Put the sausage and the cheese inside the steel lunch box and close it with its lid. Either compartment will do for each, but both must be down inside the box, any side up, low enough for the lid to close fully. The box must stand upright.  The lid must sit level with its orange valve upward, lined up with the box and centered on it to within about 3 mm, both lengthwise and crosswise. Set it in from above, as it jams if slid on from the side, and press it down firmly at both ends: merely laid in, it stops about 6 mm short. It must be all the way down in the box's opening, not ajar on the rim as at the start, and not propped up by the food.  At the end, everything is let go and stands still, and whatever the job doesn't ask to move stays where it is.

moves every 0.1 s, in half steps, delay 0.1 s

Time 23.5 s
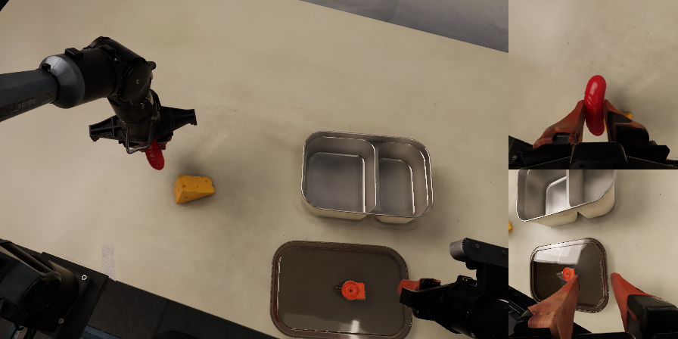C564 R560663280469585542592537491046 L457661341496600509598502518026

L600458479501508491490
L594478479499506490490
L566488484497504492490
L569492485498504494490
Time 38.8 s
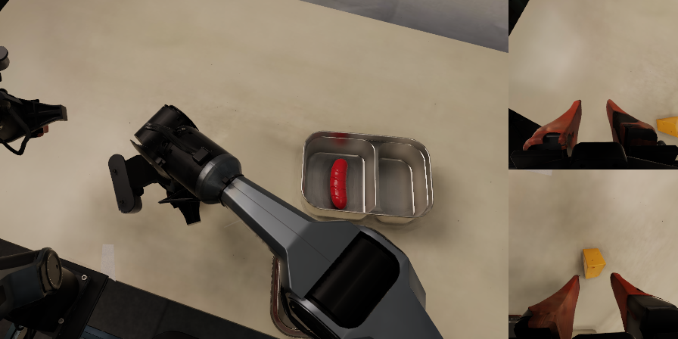C564 R470659323492597521471478593046 L411642338494591540599500515037

R494498502
R494498502
R495498504
R497498503
R497498503
R496498501
R496498501
R496498501
R497498503
R497498503
R497498503
R496498501
R496498501
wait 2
R498520507499500498520
R500542513496500495520
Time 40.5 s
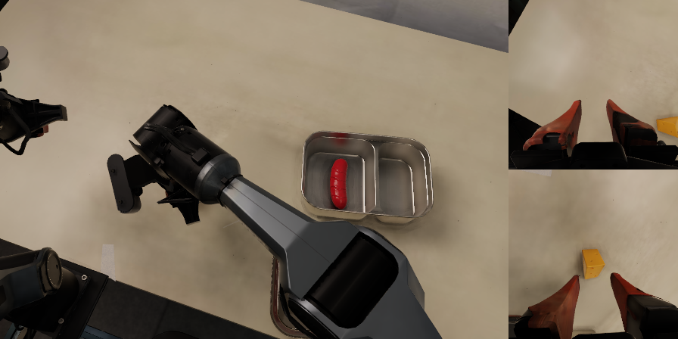C564 R470659323492597521471477593051 L411642338494591540599500515037

R501540510496500495509
R501540508
R501534508497502499500
R501532510
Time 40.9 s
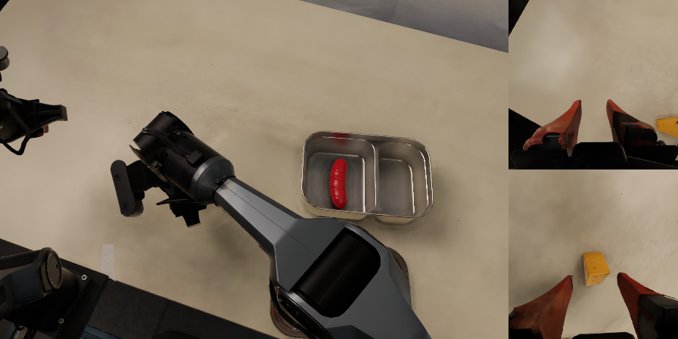C564 R470666323495598519470481593065 L411642338494591540599500515037

R499524511
R498520513
R498518513
R499518511
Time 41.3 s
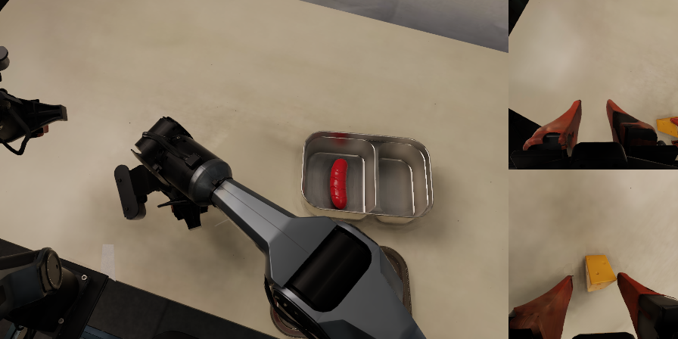C564 R470670324497598517470482594065 L411642338494591540599500515037

R499518511501502502500
R501522510
R503522509
R501512510
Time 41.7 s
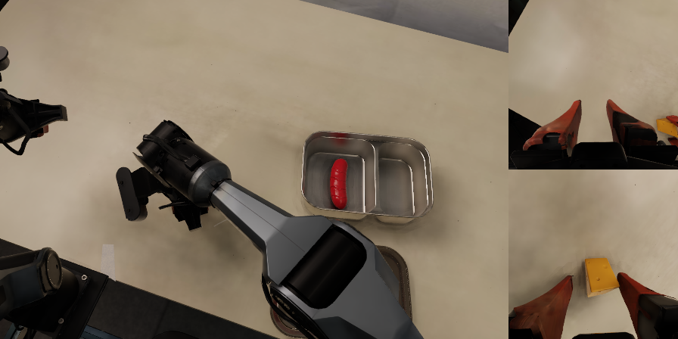C564 R470673324497598517469483594065 L411642338494591540599500515037

R501506510
R501504508
R503504508
R503504508
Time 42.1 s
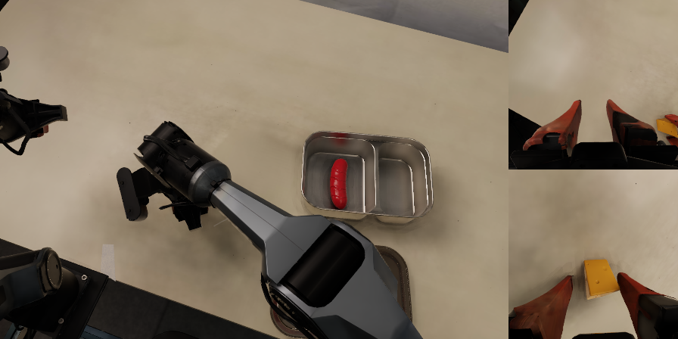C564 R469674324496598517470482594065 L411643338494591540599500515037

R503504508
R503504508
R503504508
R502504506
R502502506
R501502502
R503504501
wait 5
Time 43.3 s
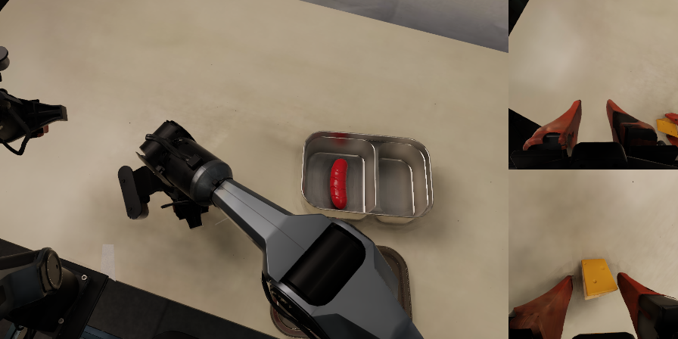C564 R470674325496598518470482594065 L411643338494591540599500515037

hold
hold
hold
R499500498500500500460
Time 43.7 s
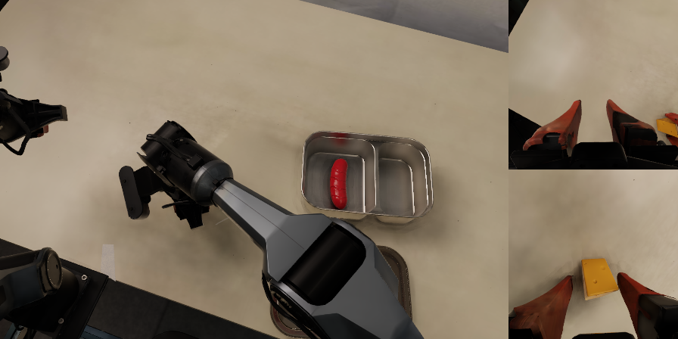C564 R470675325496598518470482594065 L411643338494591540599500515037

R499500498500500500460
R500498500500500500460
R498498501500500500467
R498498501500500500467
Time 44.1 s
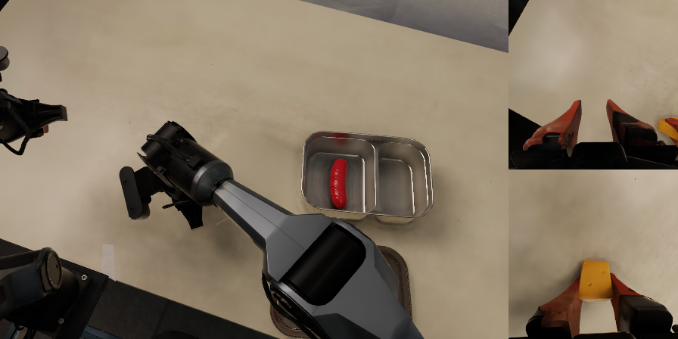C564 R470675325496598518470482594033 L411643338494591540599500515037

R498498501500500500468
R498496501
R498496501
hold
R511474501501506502490
R522454501503514503490
R543422502504528505490
R558398504507538508490
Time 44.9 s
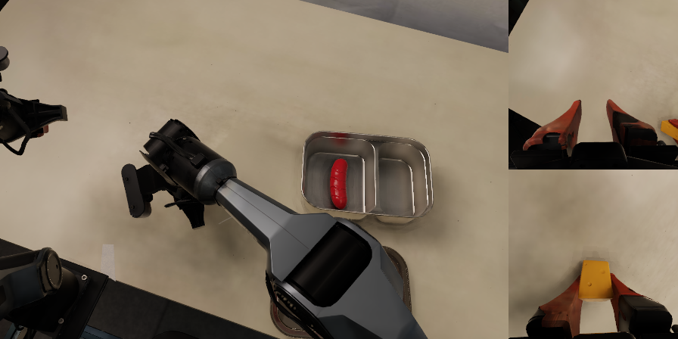C564 R472672325496598518474481595033 L411643338494591540599500515037

R573404503507544508490
R581420502504546507490
R580448498499546504490
R575464498497546503490
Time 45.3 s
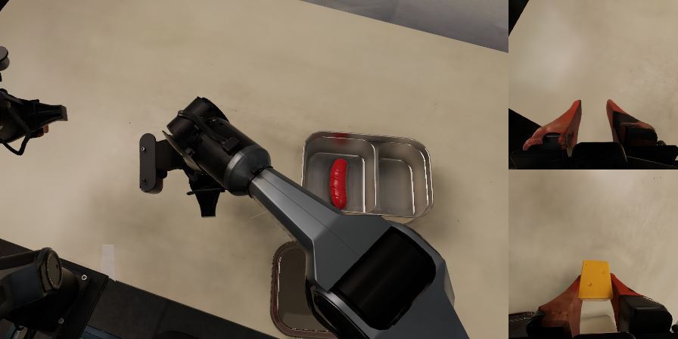C564 R482658327496597523498477597033 L411643338494591540599500515037

R575476498495548504490
R575482498495548504490
R579488497493548504490
R579492497494546506490
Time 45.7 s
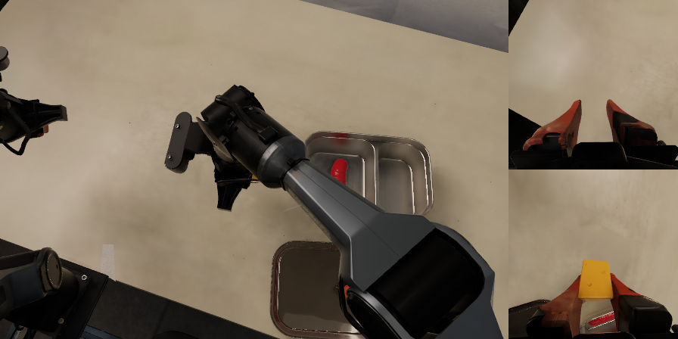C564 R494655327499598522524479595033 L411643338494591540599500515037

R579492497494546506490
R577492495494548506490
R573492497496548508490
R571492497497548509490
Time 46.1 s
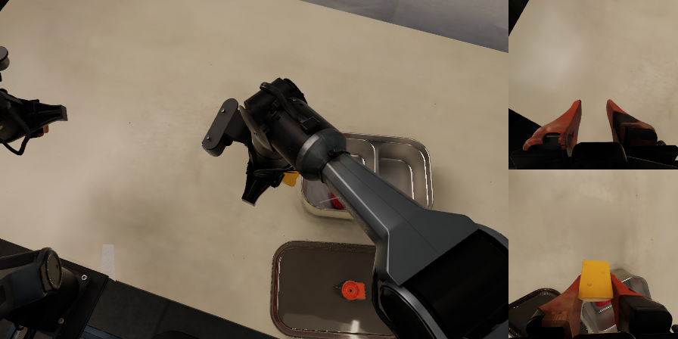C564 R508655327504598518548483586033 L411643338494591540599500515037

R571494499497548509490
R570492502497546509490
R570492502497546509490
R570492500497546509490
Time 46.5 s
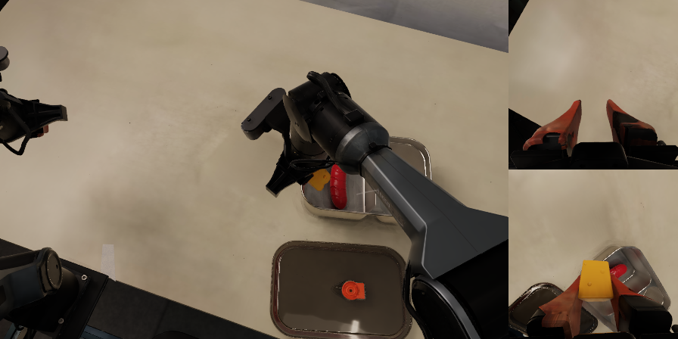C564 R521655327505599514569486571033 L411643338494591540599500515037

R569494498497548509490
R569494498497548509490
R570494500497548509490
R570494500496546508490
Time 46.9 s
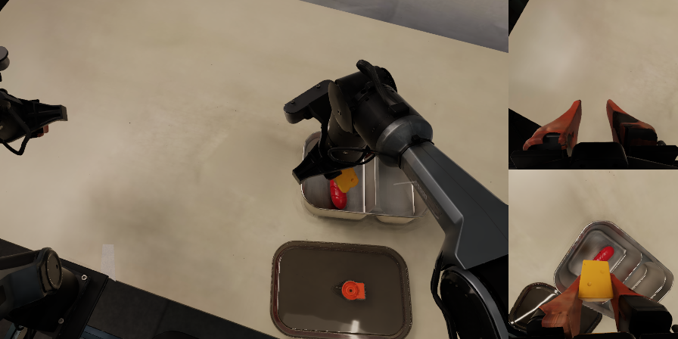C564 R534655327505599511586490550033 L411643338494591540599500515037

R571494497494546508490
R570494495494546508490
R570494493494546508490
R564494491494542508490
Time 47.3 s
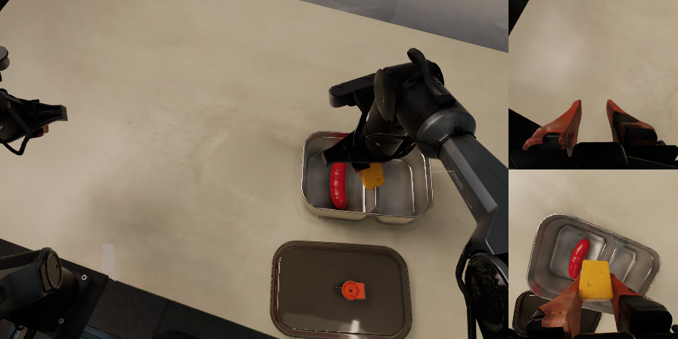C564 R546655329504600509596494526033 L411643338494591540599500515037

R546494491494532506490
R535496490494526506490
R528496490496524506490
R527496493495522504490
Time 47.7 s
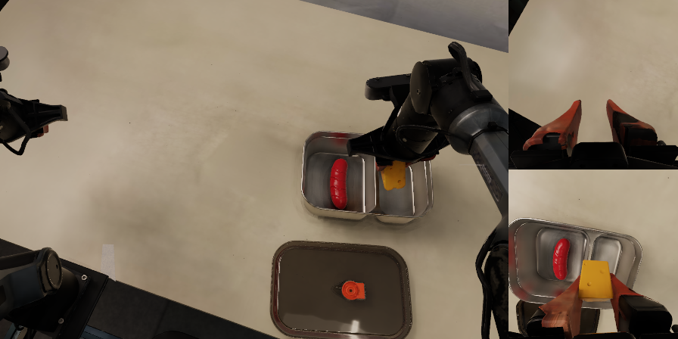C564 R555655329502600506600497508033 L411643338494591540599500515037

R523496494495518504490
R517496494495514504490
R514496497497512503490
R513496500497512503490
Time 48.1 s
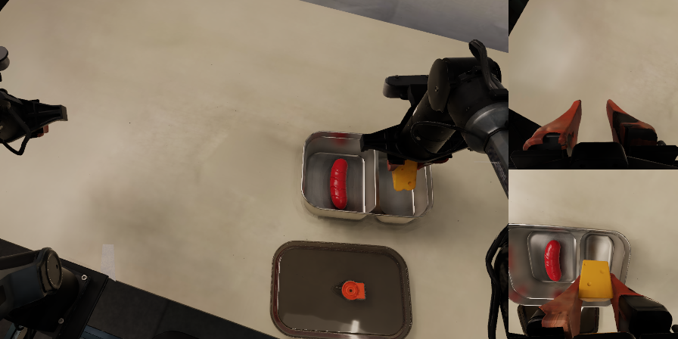C564 R560655328502600505600498499033 L411643338494591540599500515037

R513496500497514503490
R512496498497514503490
R508496497497510503490
R501496497499504503490
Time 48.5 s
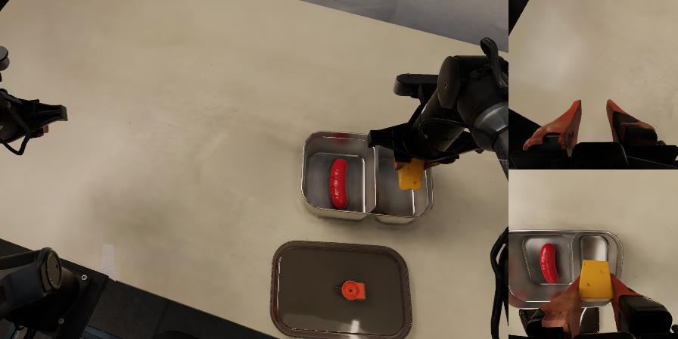C564 R562654328501600504600499493033 L411643338494591540599500515037

R497496499
R496496499
R496496499
R496496499
R496496499
R496496499
R497496499
hold
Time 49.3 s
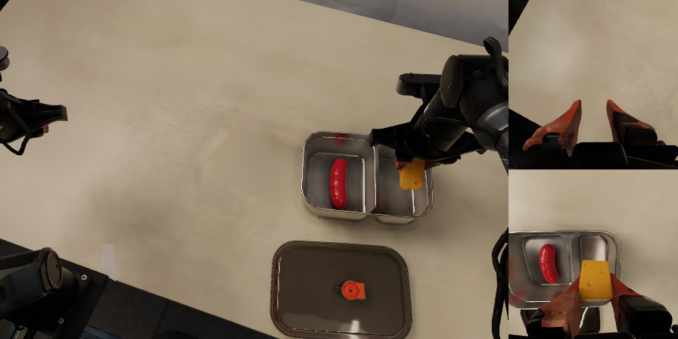C564 R562654328501600504600500491033 L411643338494591540599500515037

hold
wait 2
R501518502496502501490
R499536504492504501490
R499552504492504501490
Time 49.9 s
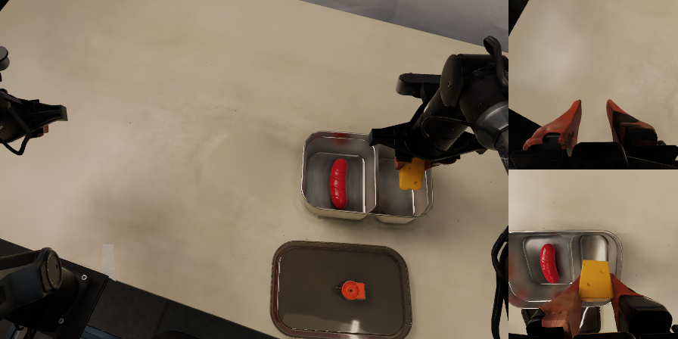C564 R562655328500600502600500491033 L411643338494591540599500515037

R499556504494504500490
R499538504
R499536503
R498538501
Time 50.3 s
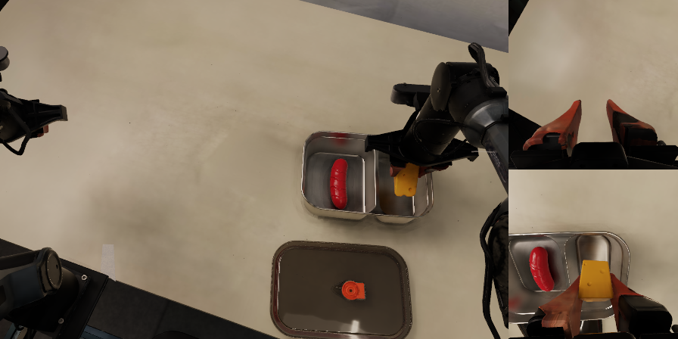C564 R562662328500600498599500489033 L411643338494591540599500515037

R497538499
R497534499
R497528499
R496526501
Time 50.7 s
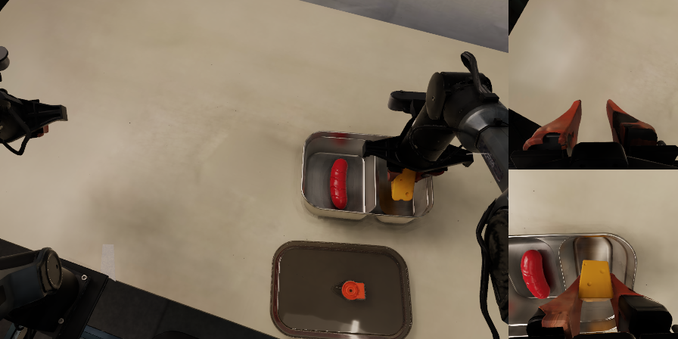C564 R563667328500600498599500489033 L411643338494591540599500515037

R496526499
R496526499
R496526499498500501490
R496520499
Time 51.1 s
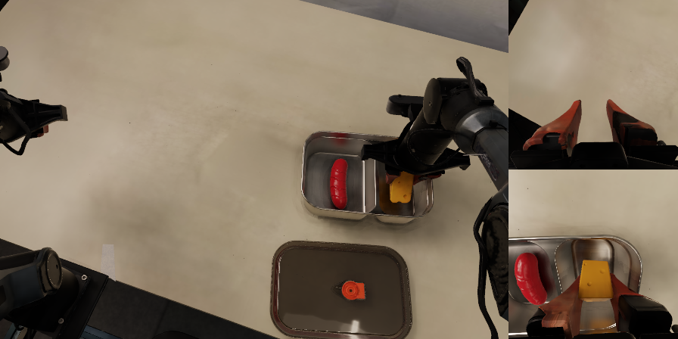C564 R563670328500600498599500489033 L411643338494591540599500515037

R496514499
R496508501
R496506501
R498506501
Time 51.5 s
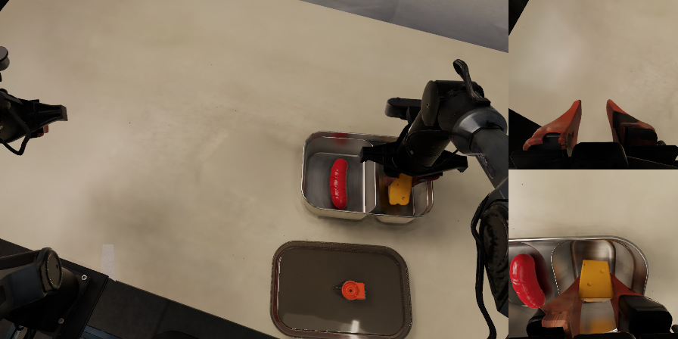C564 R563671328500600497599500489033 L411643338494591540599500515037

R497504499
R497504497
R497504497
R499504496
R499504496
R499504496
R499504498
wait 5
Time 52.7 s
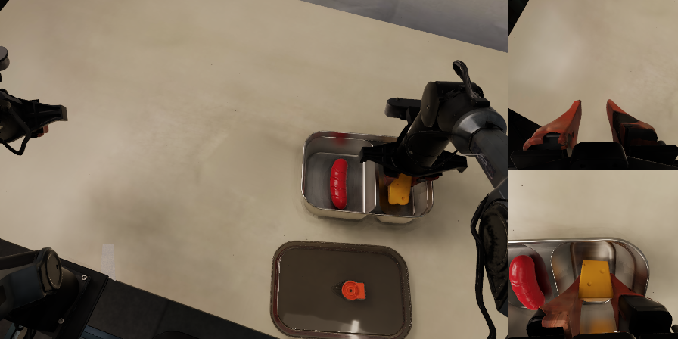C564 R563672328500600497599500489033 L411643338494591540599500515037

R499502498500500500514 L523504486499502496500
R499500498500500500513 L544510475496504495500
R500482500502500499510 L565512461493504492500
R500466500 L573512454491504492500
R500452500 L572512450489504493500
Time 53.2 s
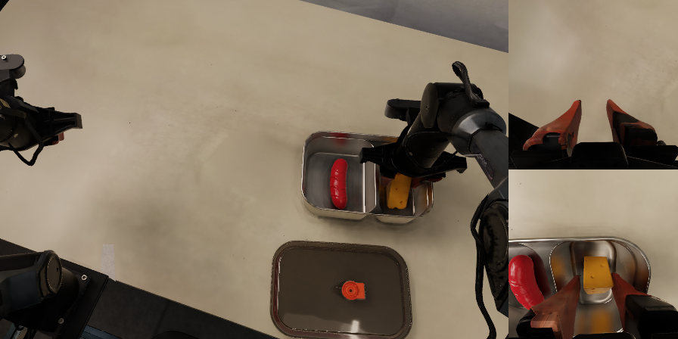C564 R563672328500600497599500489044 L419644335498592538599497513037

R499434492507500502500 L569514449489504493500
R499424484509500503500 L569514449491504492500
R499420477512498504500 L569514449491504492500
R501446477505500503500 L545508466494502496500
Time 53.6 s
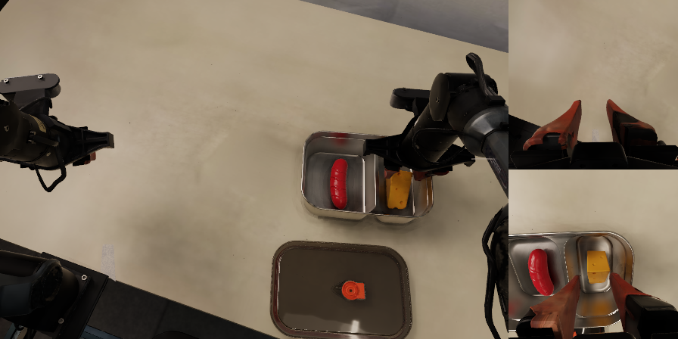C564 R562662328499600503599501488044 L432647327504594533599492509037

R501470453509500508500 L545508466493502498500
R500486430513500513500 L552510461492504496500
R500492418518500515500 L564512453492504494500
R500490449516498511500 L544510466493502498500
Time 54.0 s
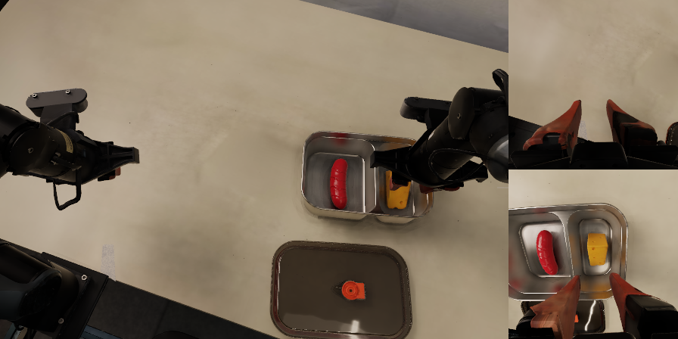C564 R561658318494600506599507488044 L442649322509595530599488507037

R499488452518498511500 L544510466493502498500
R498488444521500512500 L551512464492504496500
R499490427524500515500 L564516457492506494500
R500492449518500511500 L545510472494504496500
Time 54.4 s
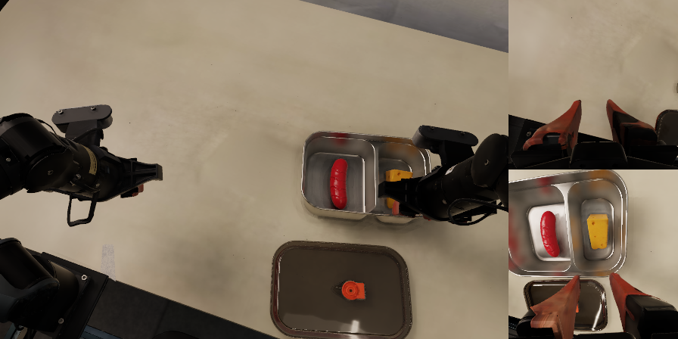C564 R561657307486598515598516488044 L451650315513596525599485505037

R500492449520498510500 L550510473496502495500
R500490443523500511500 L561510467496504493500
R499492427524498515500 L574512462493504492500
R498492450518498511500 L556506477496504493500
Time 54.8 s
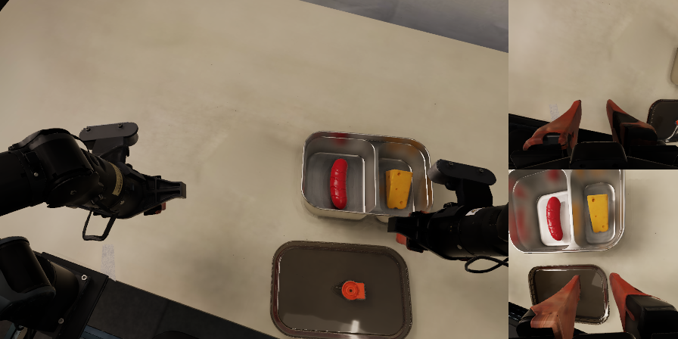C564 R560657296479594526596525489044 L459653309516597520599483503037

R497504454518498509500 L559502476497504491500
R497514448518498509500 L568506469495504491500
R496522438518498511500 L581506460494504487500
R497514459515496508500 L561502473494502489500
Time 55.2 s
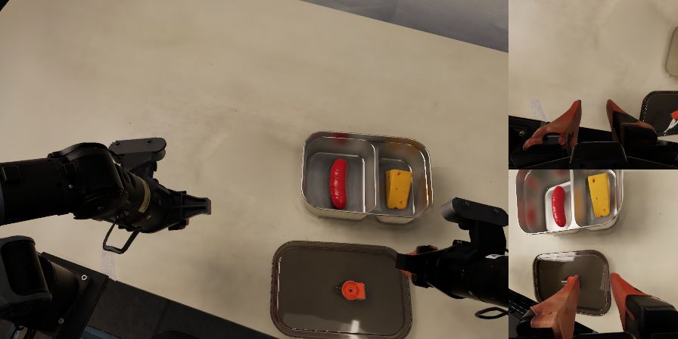C564 R560658286472590534594533491044 L468656304518597516598482500037

R497514472513496506500 L563502473494502489500
R497516478510498505500 L571504466492504490500
R495520474510498505500 L583506457492504488500
R496512482508496504500 L561502469494504489500
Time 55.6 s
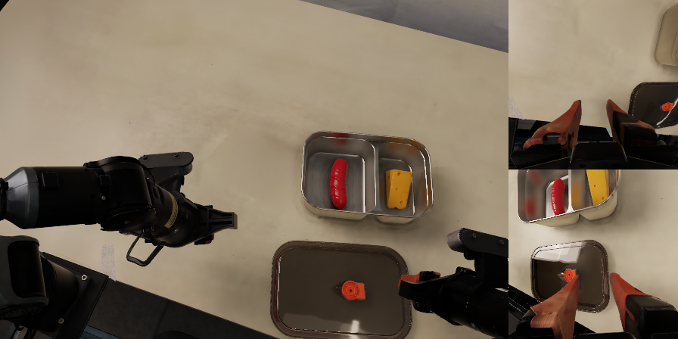C564 R560662281469587540593537492044 L478658299522597512597478498037

R497504492504496501500 L561502469494504489500
L568504464492504490500
R496496501 L583506457492506488500
R496496501 L563502468494504489500
